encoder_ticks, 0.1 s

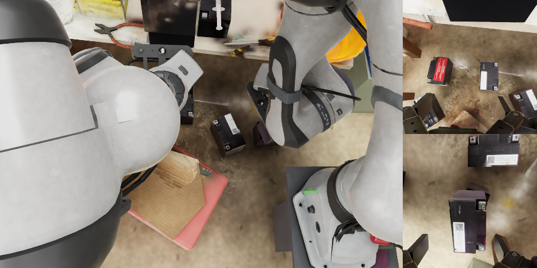R joints 37 43 -14 -163 -6 200 -81, 245 -298 221, -3 -16 -99, 93 35 -9, 88. L joints 70 -34 -141 -157 -20 188 -57, 271 35 330, 40 4 -92, 0 -100 -4, 88. Camera -108 6 1216, 29 -7 -95, -2 -100 7
2466,2538,1888,192,1984,4319,1130,88,2843,1666,445,265,1823,4187,1397,88

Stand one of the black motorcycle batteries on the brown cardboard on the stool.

2465,2561,1879,205,1970,4342,1107,88,2932,1566,358,340,1829,4229,1364,88
